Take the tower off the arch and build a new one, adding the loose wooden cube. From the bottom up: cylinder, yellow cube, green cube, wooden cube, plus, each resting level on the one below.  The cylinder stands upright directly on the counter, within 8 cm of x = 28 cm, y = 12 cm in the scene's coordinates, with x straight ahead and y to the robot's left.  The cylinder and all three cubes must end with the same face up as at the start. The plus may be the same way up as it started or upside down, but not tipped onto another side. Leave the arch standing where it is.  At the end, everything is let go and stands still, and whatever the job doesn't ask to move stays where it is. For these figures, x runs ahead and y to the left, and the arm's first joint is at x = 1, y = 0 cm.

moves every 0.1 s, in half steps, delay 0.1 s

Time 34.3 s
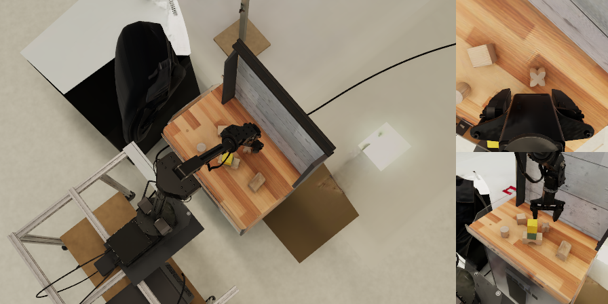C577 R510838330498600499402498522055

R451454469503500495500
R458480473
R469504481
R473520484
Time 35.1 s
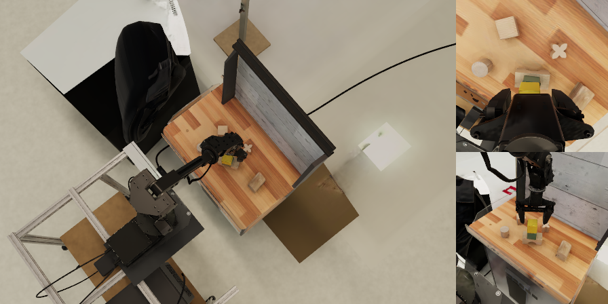C577 R499837323500600500403500522055

R493514496
R496512499
R498512500
R498514500
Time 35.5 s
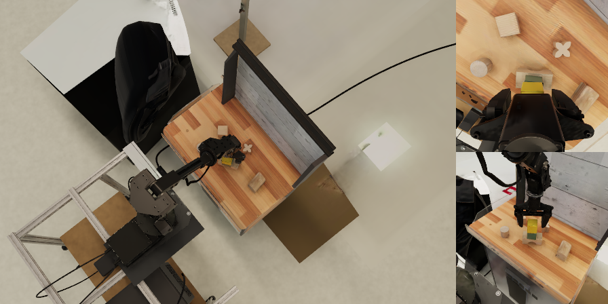C577 R498839323501600501403501522055

R498516500
R500512500
R498504500
hold
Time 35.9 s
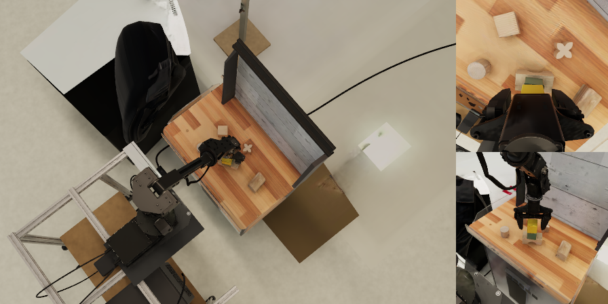C577 R498841322501600501403501522055

hold
hold
R500500502500500500463
R500502500500500500463
R500500500500500500476
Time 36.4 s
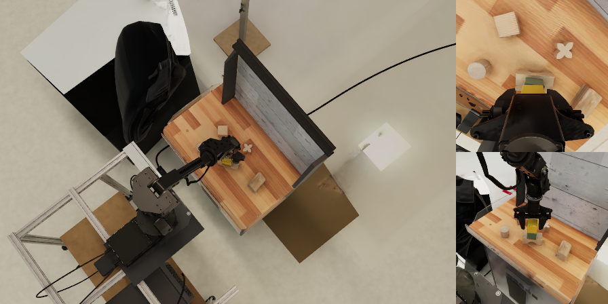C577 R498841323501600501403501522028

R500500502500500500491
R500500500500500500491
R500500500500500500491
R499482502
R497464503
R471470515500502498490
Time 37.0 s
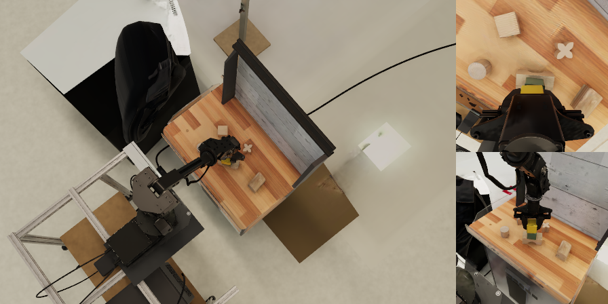C577 R497841322499600499403499522028

R448482531503504497490
R461492524
R462506522500502500490
R454514524500510500490
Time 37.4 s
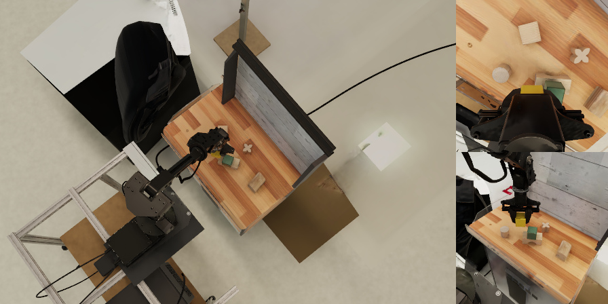C577 R490838327500600501404500528028

R460512520
R469514516500502498490
R473516515501506498490
R472516513500504500490
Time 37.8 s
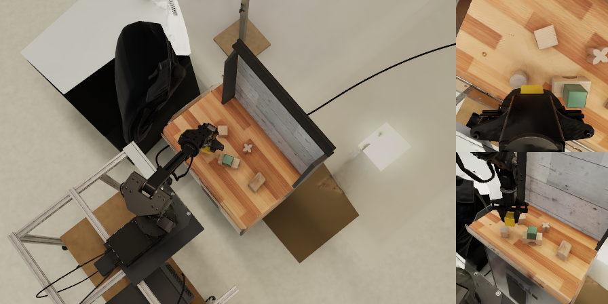C577 R482841331501600502405500532028

R482518509
R487518507
R489518505500502500490
R493514504
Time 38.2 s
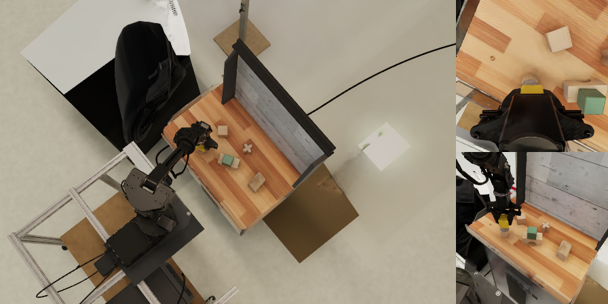C577 R479844333501600502406500534028

R496514501
R500514500
R500514498
R500512498
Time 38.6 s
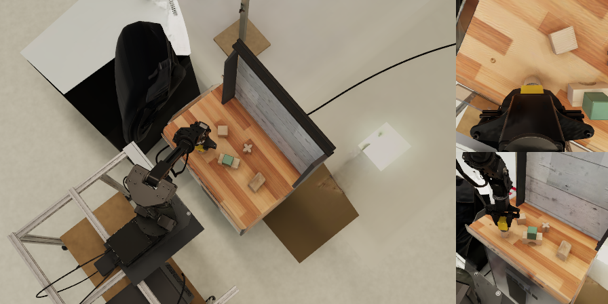C577 R479847333501600503406500534028

R500506500
hold
hold
hold
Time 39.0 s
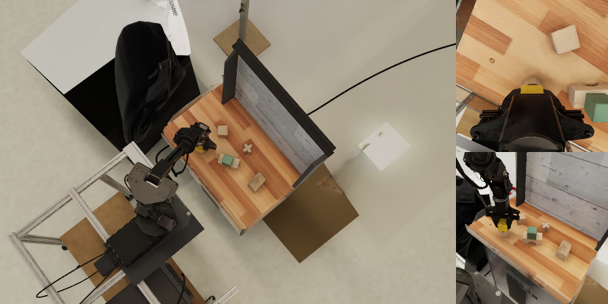C577 R479848333501600502406500534028

R502504500
R502506500
R500504500500500500529
R500504500498500500529
R500502500500500500520
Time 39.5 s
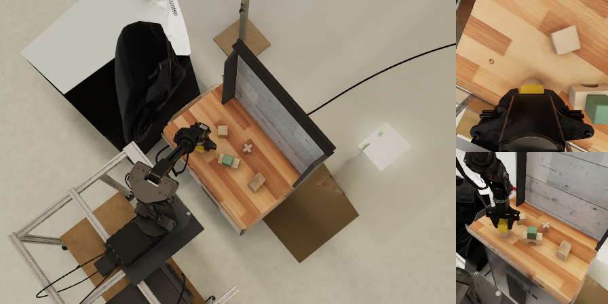C577 R479848333501600502406500534052

hold
hold
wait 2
R500476500
R502454500
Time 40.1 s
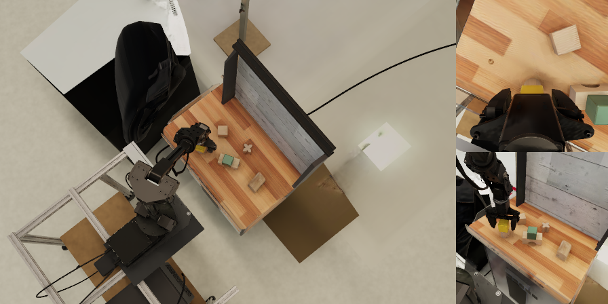C577 R479848333500600501406500534055

R520434489
R542422479
R561452472
R570486466501502498500
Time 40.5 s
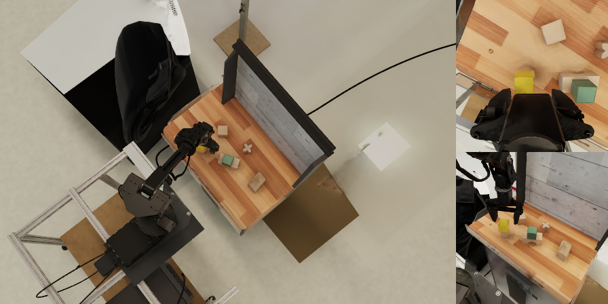C577 R484837329500600501406500534055

R564502466
R553518472500500500500
R544530477
R532532480
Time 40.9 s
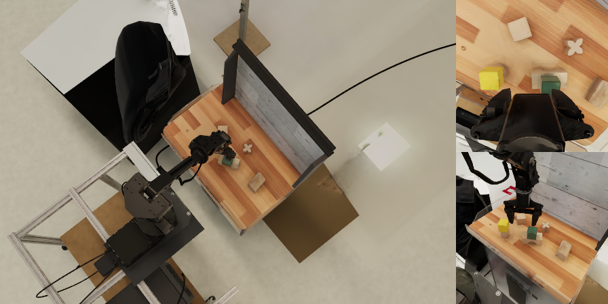C577 R494839324501600501406501533055

R521530485
R514528490
R509524494499498502500
R507520494
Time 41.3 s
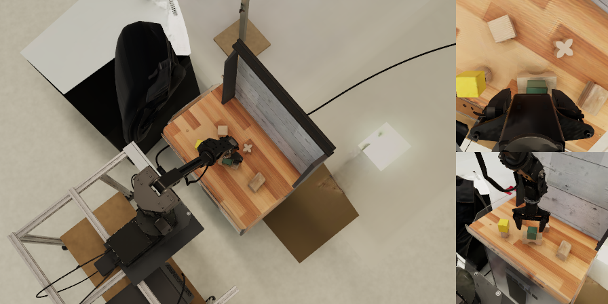C577 R498844323501600501406501533055

R505512495
R503512497
R503514497
R503516497
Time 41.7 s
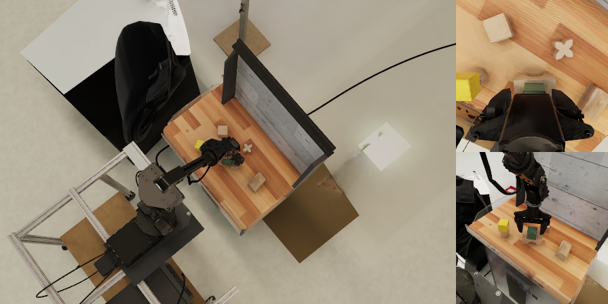C577 R498847323502600502405501532055

R501516498
R501512496
R501506496
R501504498
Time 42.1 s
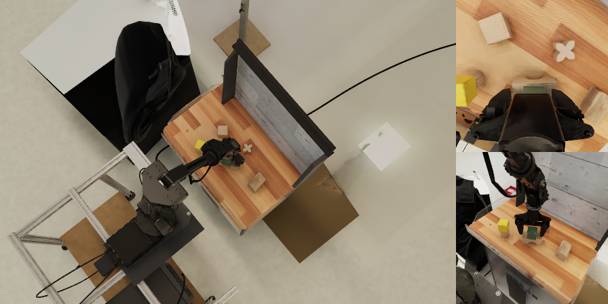C577 R499849323501600501405501532055

hold
R503502497
R501500496
hold
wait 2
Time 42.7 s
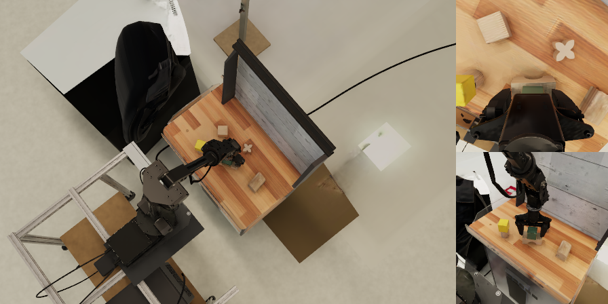C577 R499849323501600501405501532055

R500502500500500500463
R502500500500500500463
R500500500502500500476
R500502498500500500491
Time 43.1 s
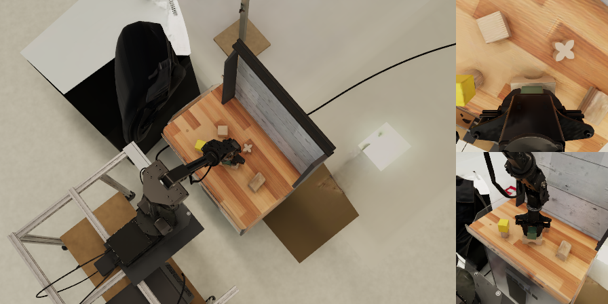C577 R499849323501600501405501532028

R500500500500500500491
R500500502500500500491
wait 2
R498482500
R498462500
R475450514
R458446529501502498490
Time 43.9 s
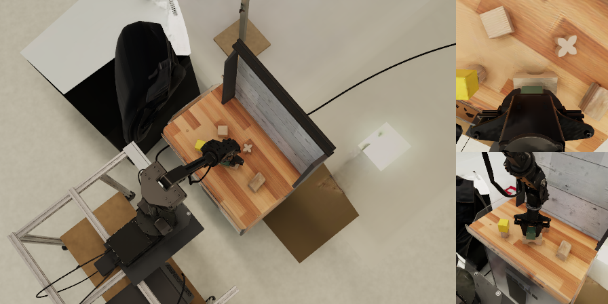C577 R497845322499600500405500532028

R441454537
R439464538501498498490
R458476529
R465484523502498500490
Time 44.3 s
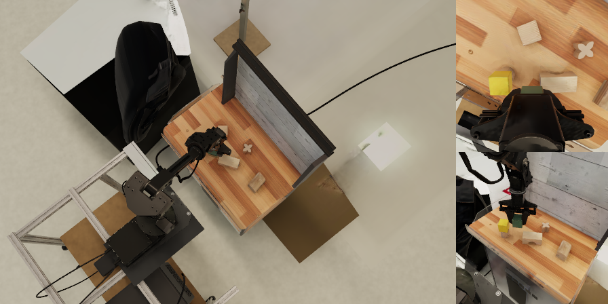C577 R487838329501600501406500533028

R466488521
R467490518500500500490
R473496515
R478502512
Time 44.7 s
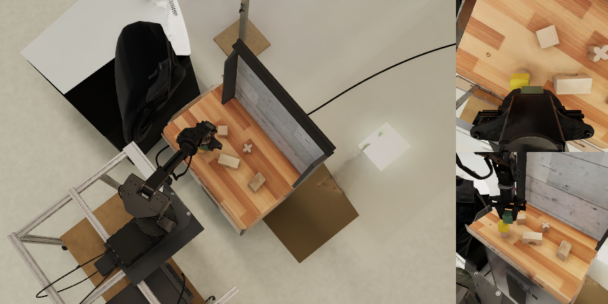C577 R482838332500600501406500534028

R480504511
R485504508
R491508504
R495510505
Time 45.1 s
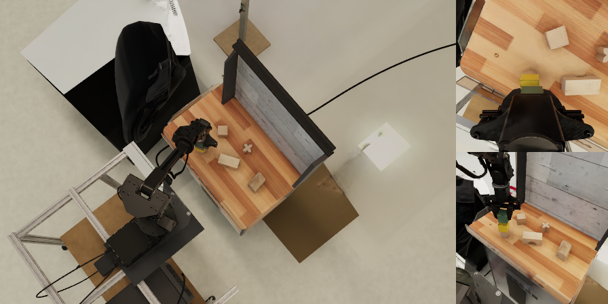C577 R479838333500600502406500534028

R497514503
R498512500
R496508501
R496502501
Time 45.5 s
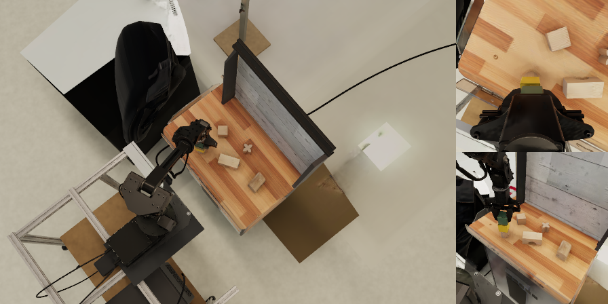C577 R479840333500600502406500534028

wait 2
R499502502
R497504503
R498504500500502500529
R500502500500502500529
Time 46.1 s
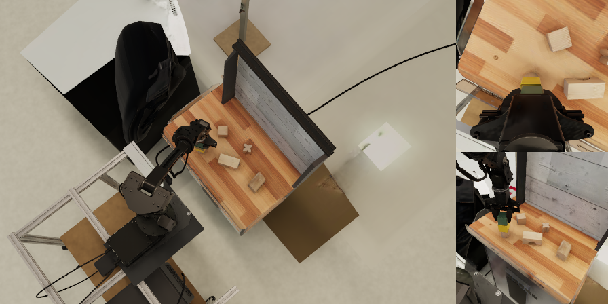C577 R479841333500600502406500534035

R500500500502500500520
hold
hold
hold
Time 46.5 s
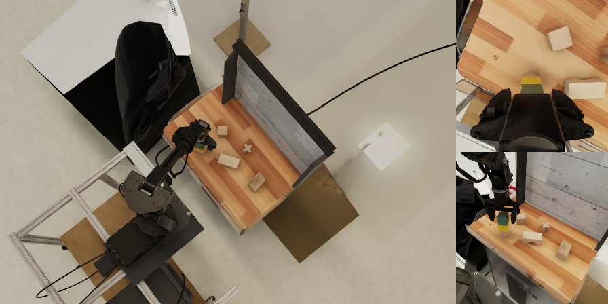C577 R479841333501600502406500534055

hold
R500478502
R502454501
R524442521500494500500
R550436543501486498500
R557478546501480498500
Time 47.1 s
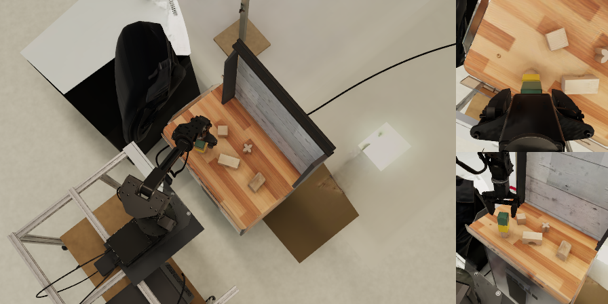C577 R482831337501600502405500531055

R555520540500480500500
R547540532497480503500
R537546526498478500500
R527550516498478500500
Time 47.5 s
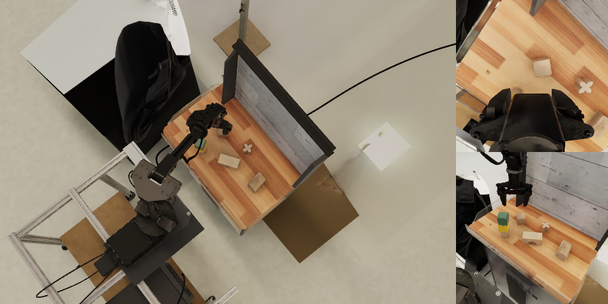C577 R491838344500600501401500513055

R517544510499482502500
R512536507500486500500
R509530504500490500500
R505526503500492500500
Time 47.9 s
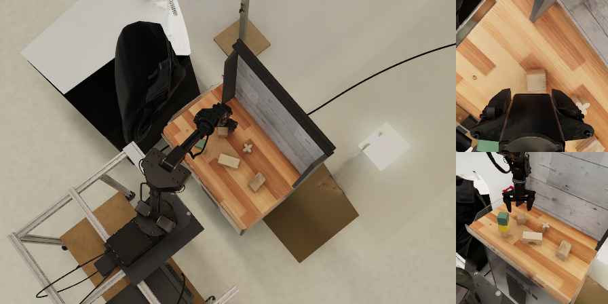C577 R493844345500600501400500505055

R504524501498492500500
R504512501
R502512500
R502512501
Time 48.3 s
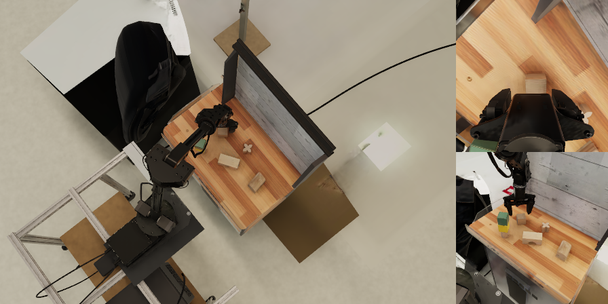C577 R493847346500600501400500502055

R502516500
R504516499
R502514500
R502508500
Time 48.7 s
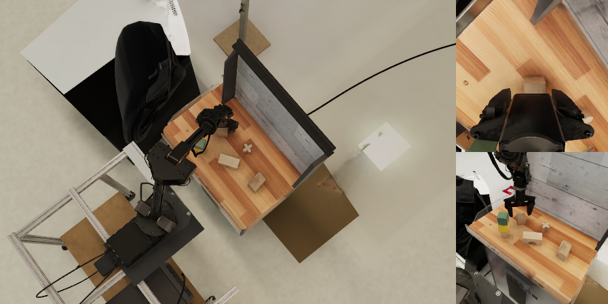C577 R494849346500600502400500502055

R502504500
hold
hold
R503512497
R503520497
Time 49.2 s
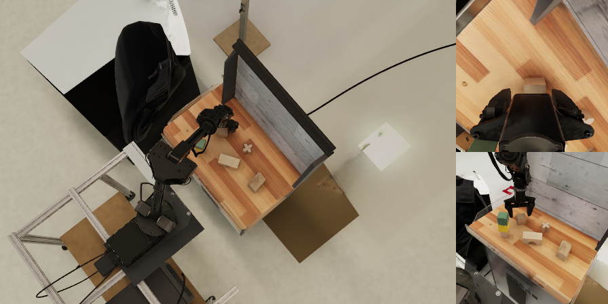C577 R494850347500600502400500502055

R503520497
R501514498
R501512498
R501514498
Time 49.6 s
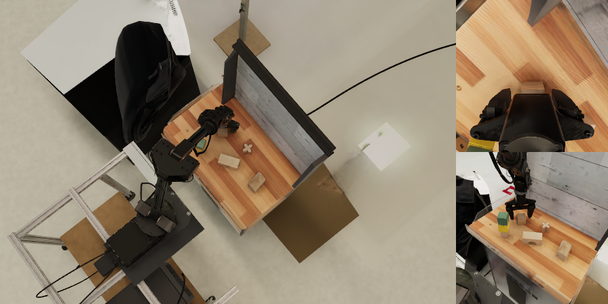C577 R495853347501600502400501502055

R501518498
R501518496
R501512498
R501506498500500500464
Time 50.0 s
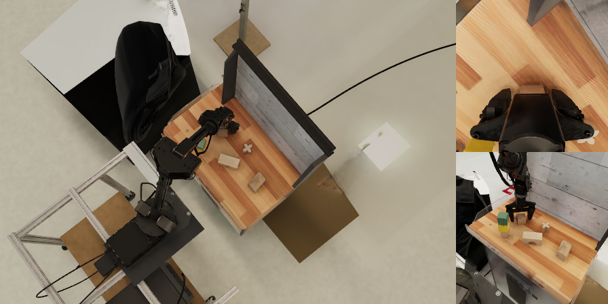C577 R495856347501600502400501502055

R501506498500500500464
R501502498500500500477
R501502498500500500491
R501502498500500502491
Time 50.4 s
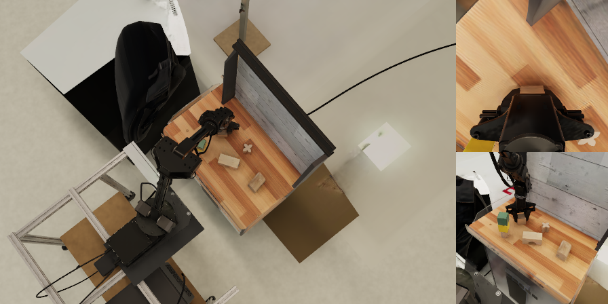C577 R495856347501600502400501502030

R501502498500500500491
hold
hold
R500480500
